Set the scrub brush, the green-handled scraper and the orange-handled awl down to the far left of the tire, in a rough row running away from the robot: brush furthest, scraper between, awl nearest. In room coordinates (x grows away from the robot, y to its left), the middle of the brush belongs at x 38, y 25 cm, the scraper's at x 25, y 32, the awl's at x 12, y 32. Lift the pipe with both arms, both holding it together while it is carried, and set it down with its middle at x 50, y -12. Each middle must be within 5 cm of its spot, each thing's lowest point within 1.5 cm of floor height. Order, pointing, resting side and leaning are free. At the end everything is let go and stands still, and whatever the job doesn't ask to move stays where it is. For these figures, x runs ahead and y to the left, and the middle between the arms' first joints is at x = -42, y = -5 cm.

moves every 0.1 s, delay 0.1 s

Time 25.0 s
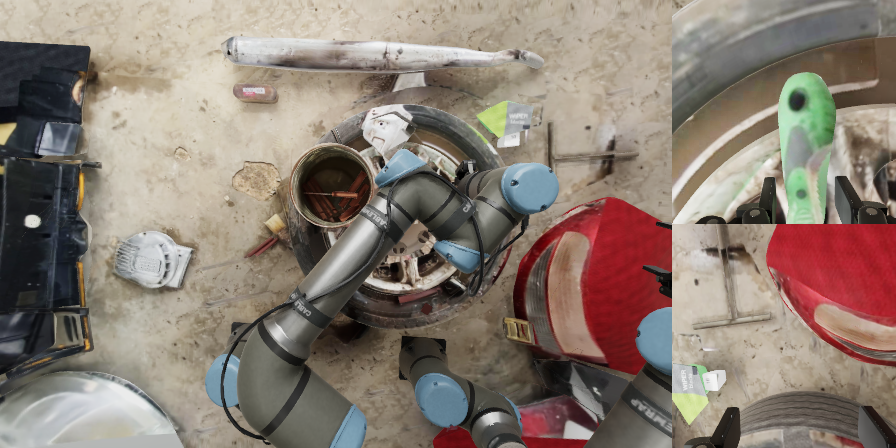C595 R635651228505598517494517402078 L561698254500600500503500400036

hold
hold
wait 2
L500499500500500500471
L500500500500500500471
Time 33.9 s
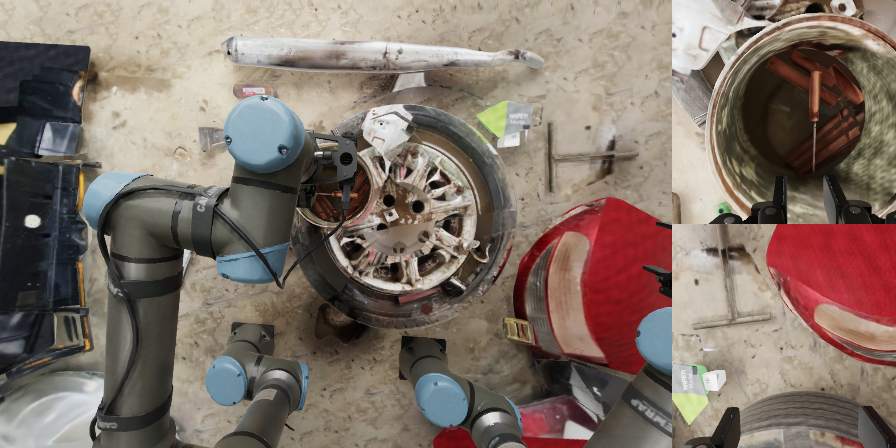C595 R635651228505598517494517402078 L481660260506600494496494400028

L522533484
L513526490
L504513497
L502505498
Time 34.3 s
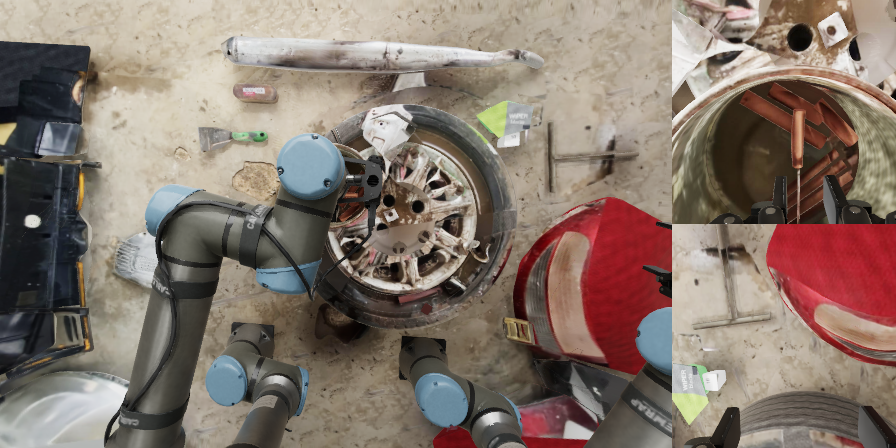C595 R635651228505598517494517402078 L489671254506600494496494400028

hold
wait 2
L497505501500502499500
L494511502
L495521501
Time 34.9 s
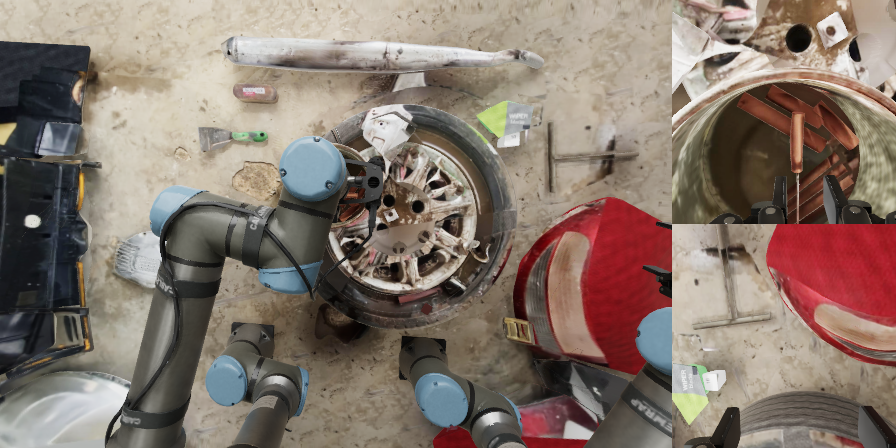C595 R635651228505598517494517402078 L489672254507600494494494400028

L499527499
L502533497
L502536497
L502535498
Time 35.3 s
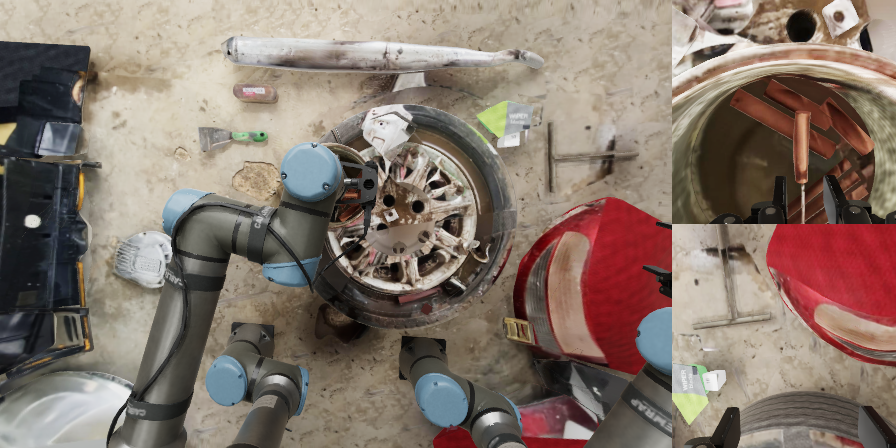C595 R635651228505598517494517402078 L488682254507600494494494400028

L502531498
L502518499500500500493
L501509499500500500493
L500502500500500500473
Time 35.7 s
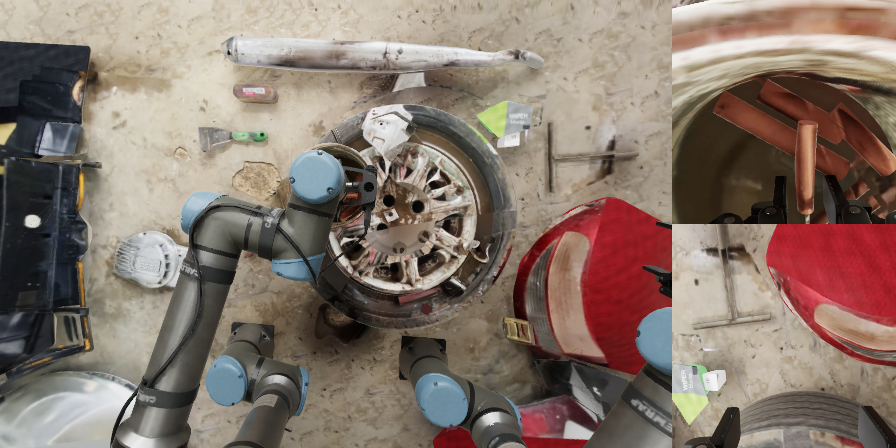C595 R635651228505598517494517402078 L489691254507600494494494400024

L500501499500500500479
L500501499500500500480
L500501499500500500489
L500500500500500500489
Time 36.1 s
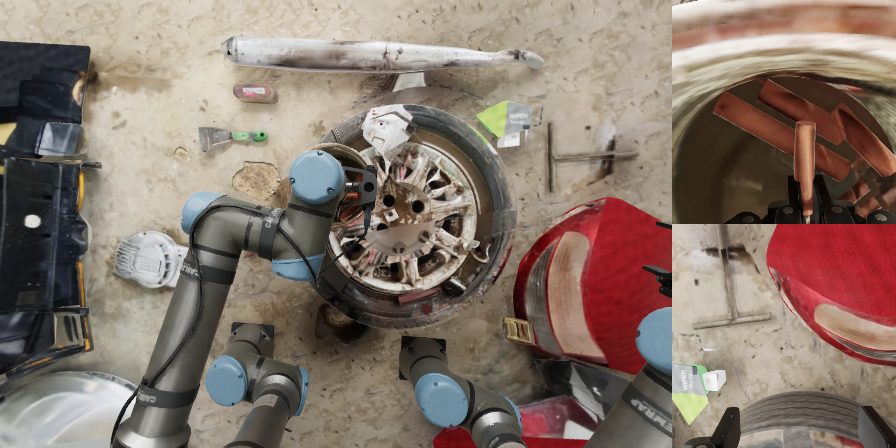C595 R635651228505598517494517402078 L489691254507600494494495400011

L500500500500500500489
L500490500
L499480501
L499460502
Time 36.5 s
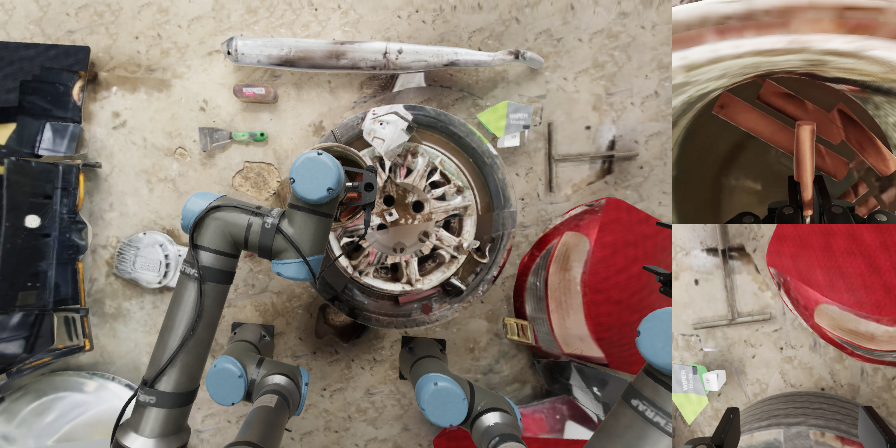C595 R635651228505598517494517402078 L489689254507600494494494400011

L499448503
L498439504
L498439504
L493440506
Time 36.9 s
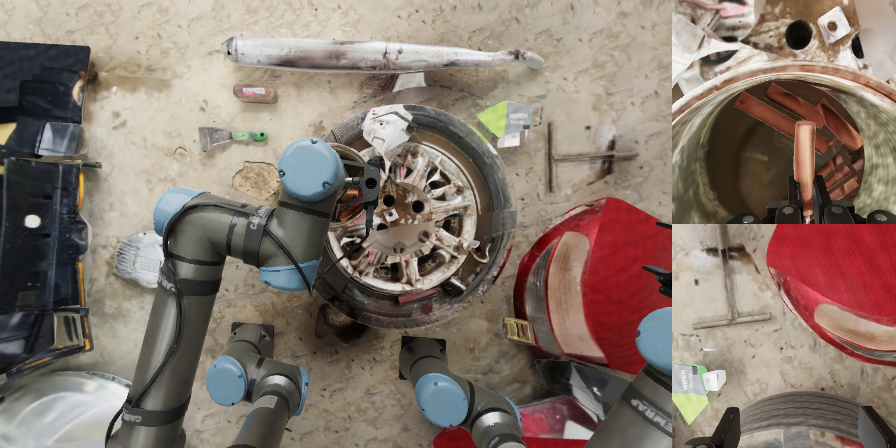C595 R635651228505598517494517402078 L489672254507600494494494400011

L488440507
L466453513
L449462517
L430482521
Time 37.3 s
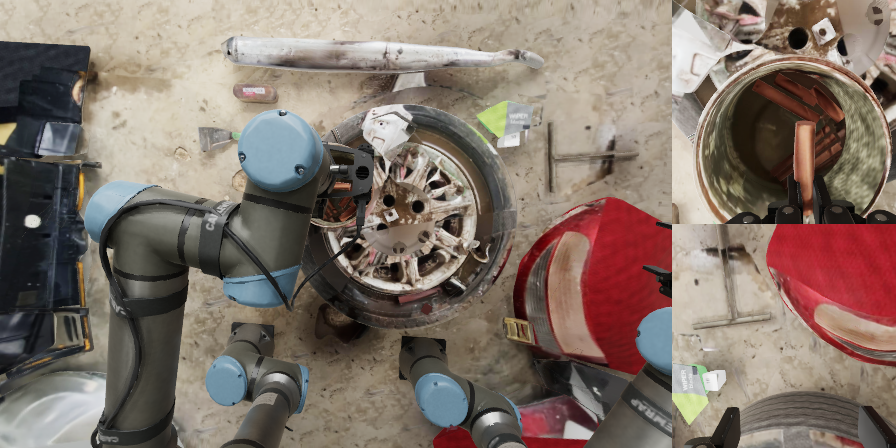C595 R635651228505598517494517402078 L482652257507600494494494400011

L426491521
L425514518
L428527515
L434543510
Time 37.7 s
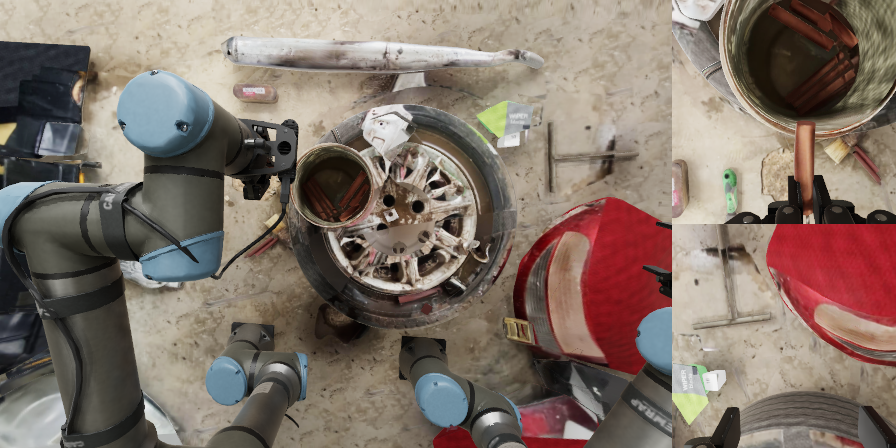C595 R635651228505598517494517402078 L456651265507600494494494400011

L439549509
L446558505
L450561504
L454565502
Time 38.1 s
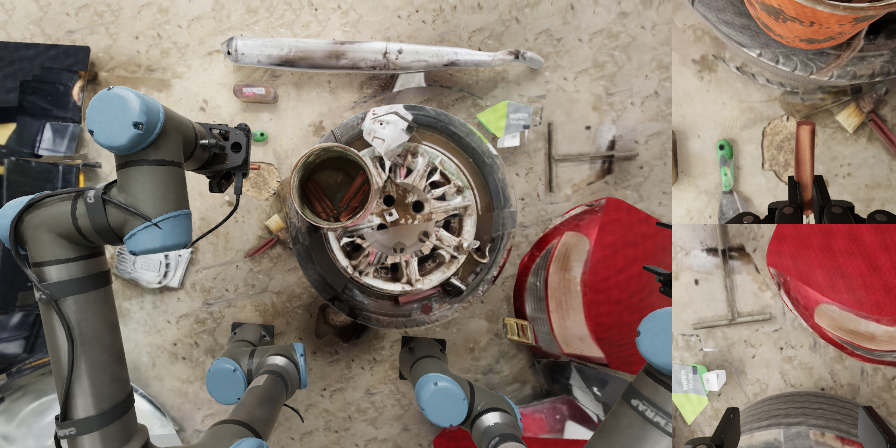C595 R635651228505598517494517402078 L435670268507600494494494400011

L456566502
L459570501
L462571501
L466573501
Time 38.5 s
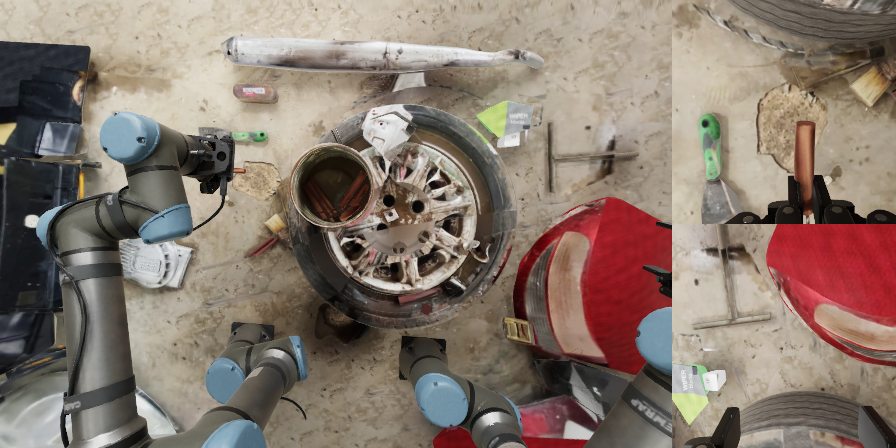C595 R635651228505598517494517402078 L419694268507600494494495400011

L469575501
L476577501
L481578500
L489569500
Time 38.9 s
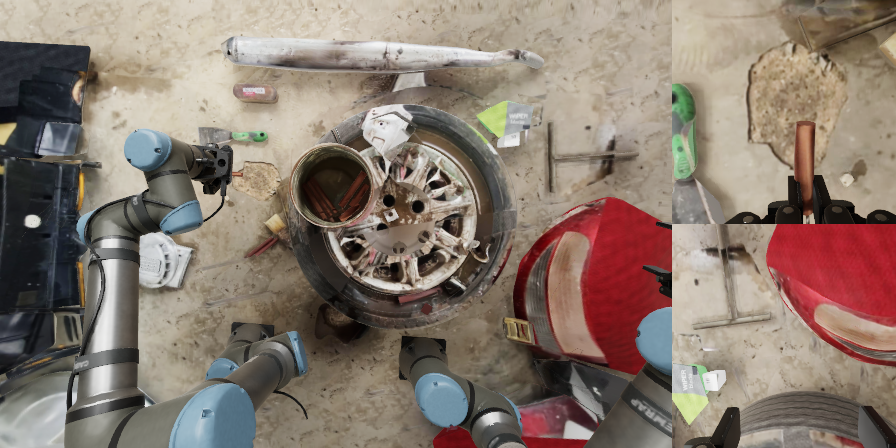C595 R635651228505598517494517402078 L409721269507600494494495400011

L494560499
L498542500
L499531499
L499519500
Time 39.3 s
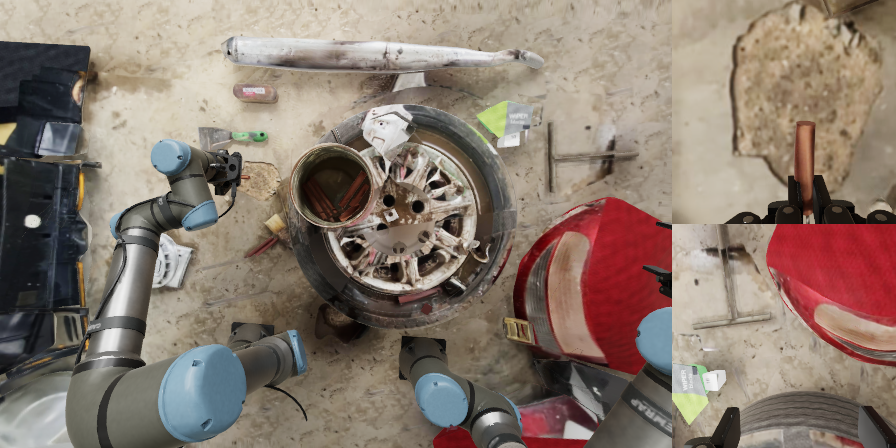C595 R635651228505598517494517402078 L408741269507600494494495400011

L499517499
L499510500
L499505499
hold
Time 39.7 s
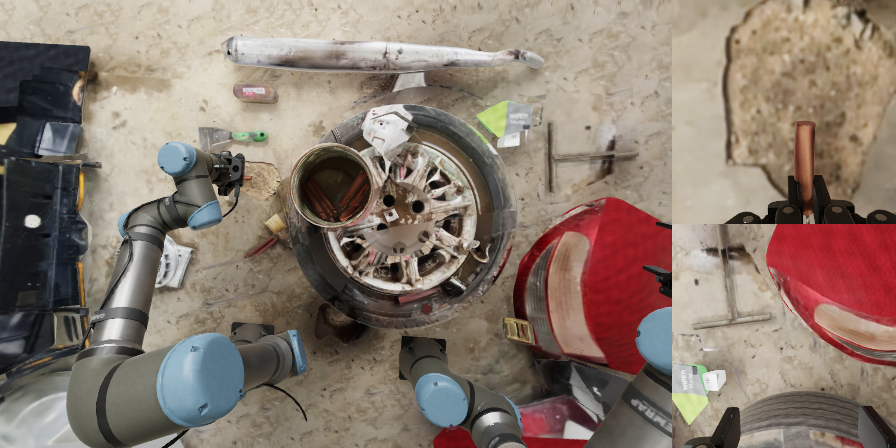C595 R635651228505598517494517402078 L408746269507600494494495400011

hold
L499500500500500501517
L499500500500500501517
L500492500500500501517
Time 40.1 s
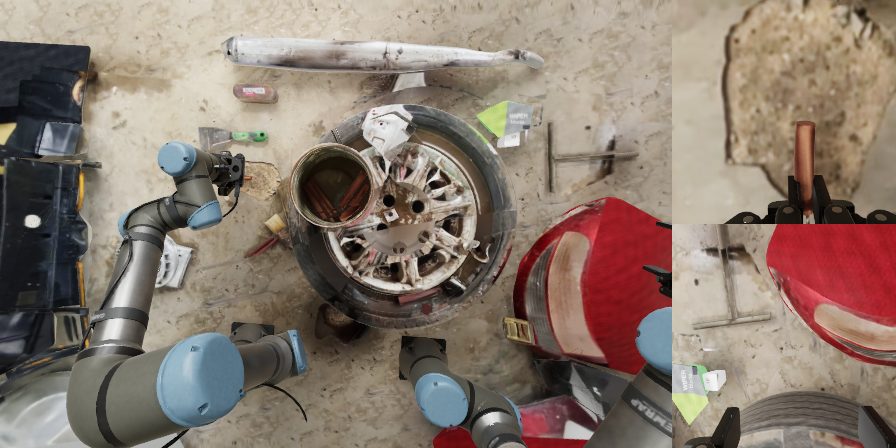C595 R635651228505598517494517402078 L407746269507600494494495400016

L501484500500500500508
L501464500
L500451501
L499438502
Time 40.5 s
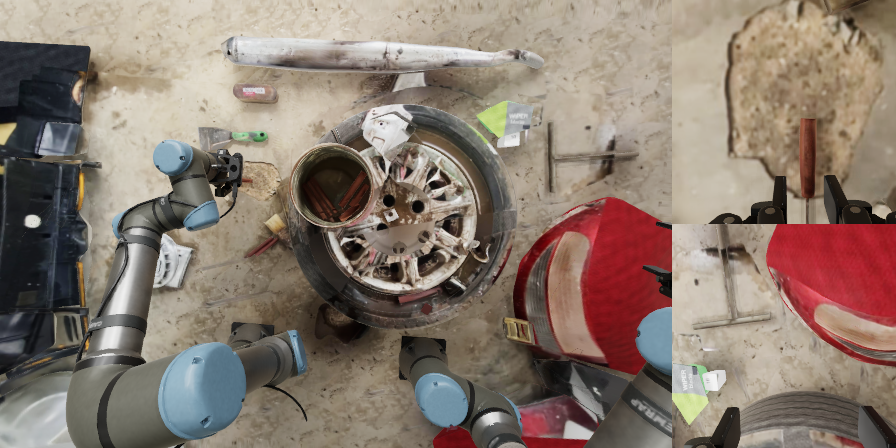C595 R635651228505598517494517402078 L408738268507600494494494400028

L499436502
L499437502
L500440501
L500455501
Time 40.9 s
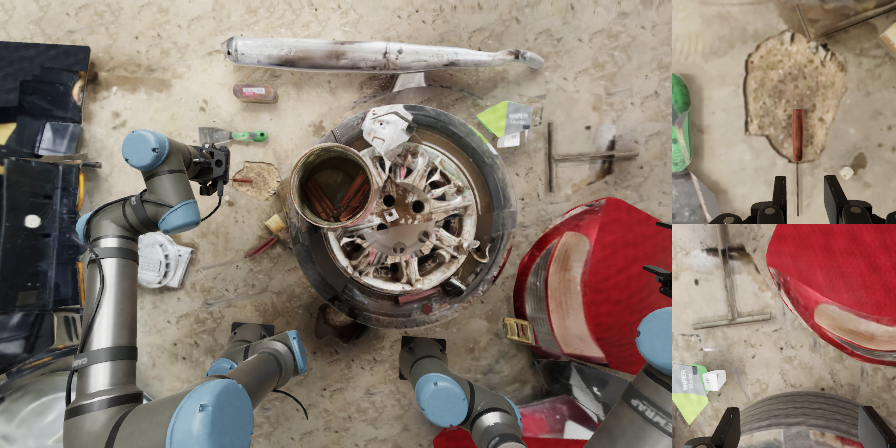C595 R635651228505598517494517402078 L407717269507600494494494400028

L500466501
L500484500
L500491501
hold
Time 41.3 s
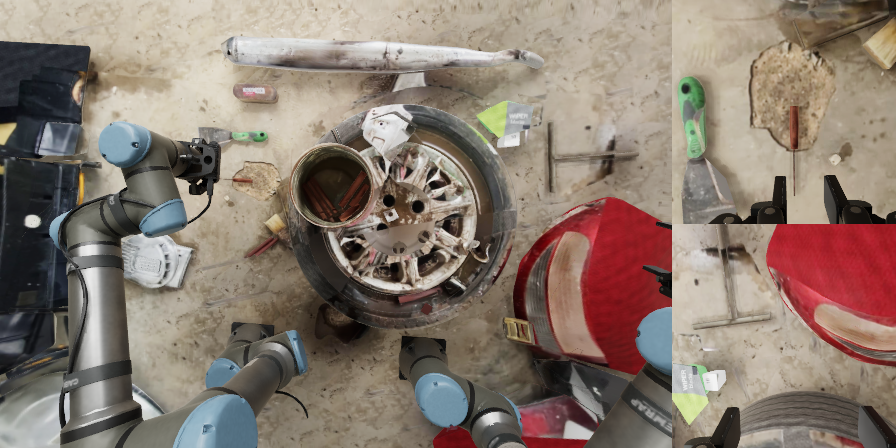C595 R635651228505598517494517402078 L407706269507600494494494400028

hold
hold
hold
hold
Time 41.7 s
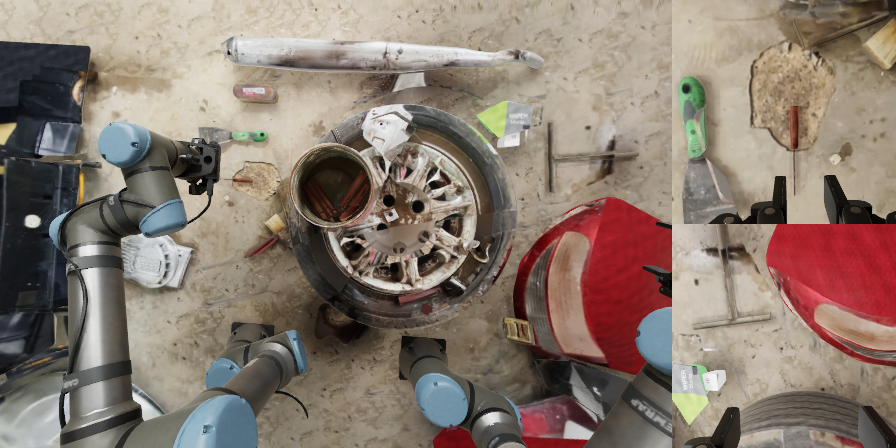C595 R635651228505598517494517402078 L407706269507600494494494400028

hold
hold
hold
hold
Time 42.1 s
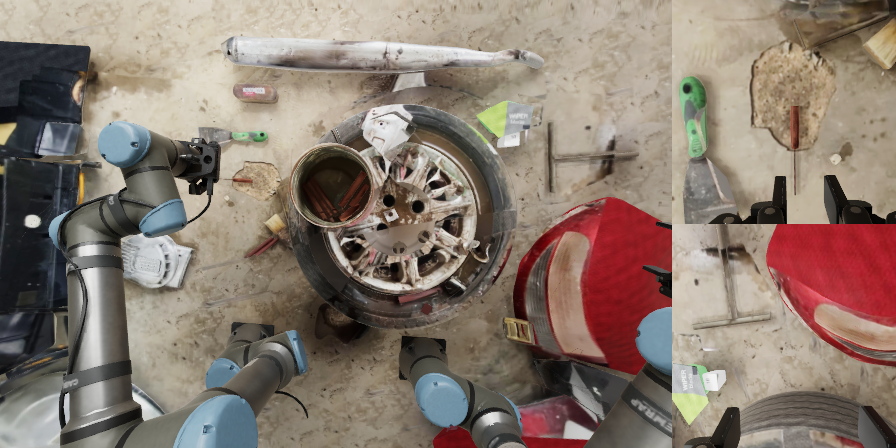C595 R635651228505598517494517402078 L407706269507600494494495400028

hold
hold
hold
hold
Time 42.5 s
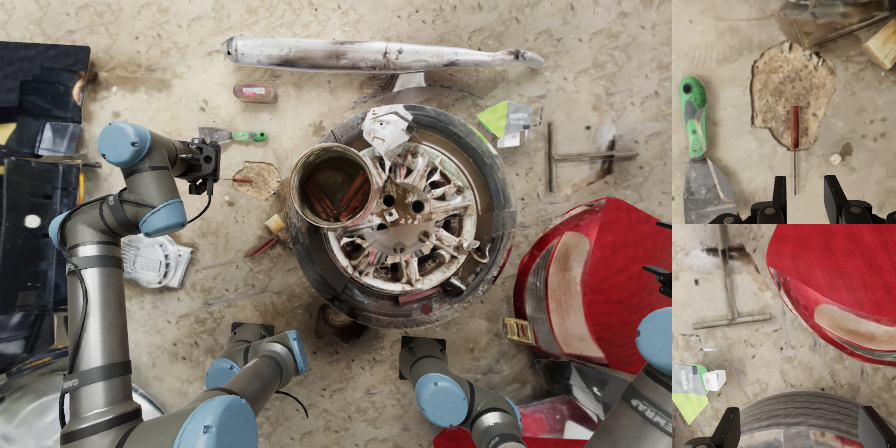C595 R635651228505598517494517402078 L407706269507600494494495400028

done
